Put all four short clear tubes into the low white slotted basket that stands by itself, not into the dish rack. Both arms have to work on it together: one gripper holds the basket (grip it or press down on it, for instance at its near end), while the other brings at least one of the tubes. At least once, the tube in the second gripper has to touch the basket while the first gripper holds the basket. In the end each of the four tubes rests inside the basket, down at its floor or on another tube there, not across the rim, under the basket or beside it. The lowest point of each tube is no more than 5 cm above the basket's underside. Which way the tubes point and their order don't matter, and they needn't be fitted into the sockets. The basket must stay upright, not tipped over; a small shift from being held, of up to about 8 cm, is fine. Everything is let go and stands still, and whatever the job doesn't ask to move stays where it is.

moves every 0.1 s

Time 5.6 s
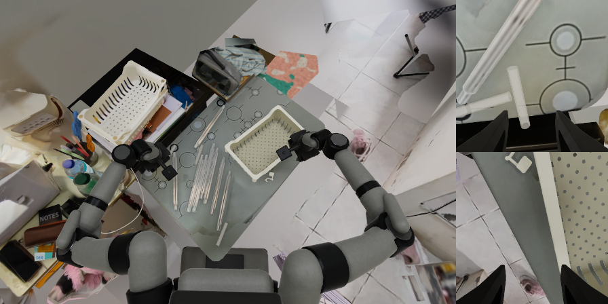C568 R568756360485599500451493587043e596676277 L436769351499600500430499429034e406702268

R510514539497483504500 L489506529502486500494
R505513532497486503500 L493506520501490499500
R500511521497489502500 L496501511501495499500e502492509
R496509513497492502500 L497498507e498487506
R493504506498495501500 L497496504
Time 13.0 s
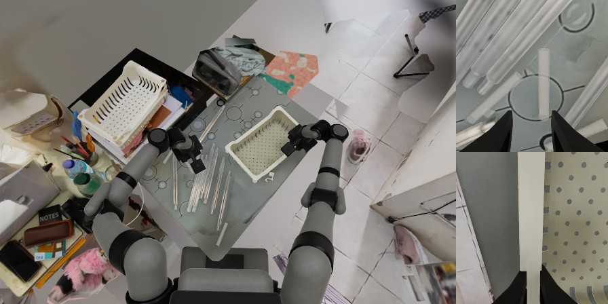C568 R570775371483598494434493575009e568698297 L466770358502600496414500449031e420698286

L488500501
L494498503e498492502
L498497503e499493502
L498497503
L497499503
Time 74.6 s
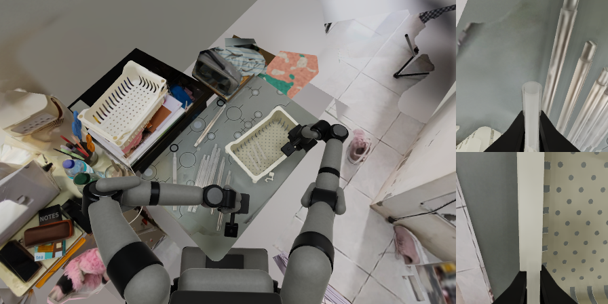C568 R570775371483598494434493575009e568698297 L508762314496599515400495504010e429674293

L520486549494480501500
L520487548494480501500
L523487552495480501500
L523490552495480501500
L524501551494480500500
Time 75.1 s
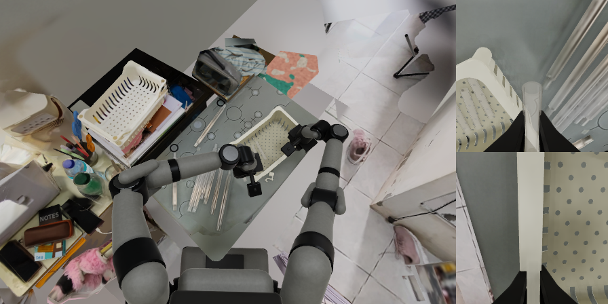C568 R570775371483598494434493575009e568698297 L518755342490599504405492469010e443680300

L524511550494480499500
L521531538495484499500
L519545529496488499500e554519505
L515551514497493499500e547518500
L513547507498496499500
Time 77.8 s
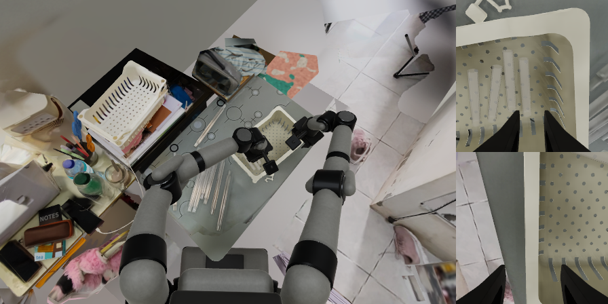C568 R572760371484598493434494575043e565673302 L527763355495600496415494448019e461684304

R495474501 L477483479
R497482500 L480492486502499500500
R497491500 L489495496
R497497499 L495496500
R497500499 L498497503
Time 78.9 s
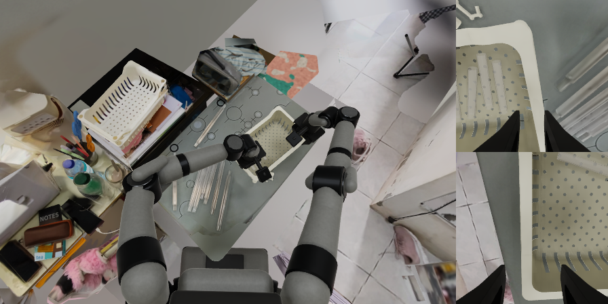C568 R570752371482598494434493575043e564667302 L521759348496600497415495448019e449681302

hold
hold
hold
hold
hold
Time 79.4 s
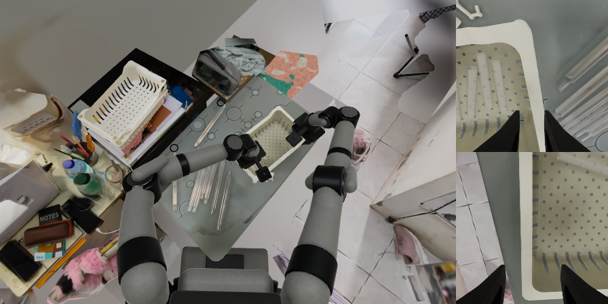C568 R570752371482598494434493575043e564667302 L520759348496600497415495448019e448681302

hold
hold
hold
hold
hold
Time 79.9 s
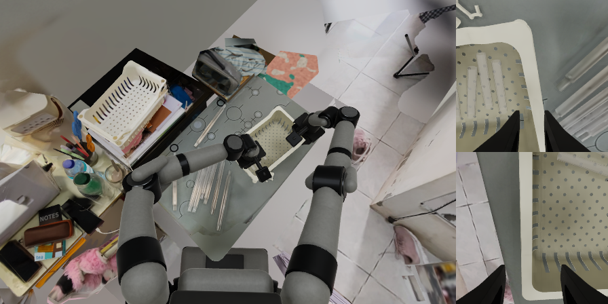C568 R570752371482598494434493575043e564667302 L520759348496600497415495448019e448681302

done
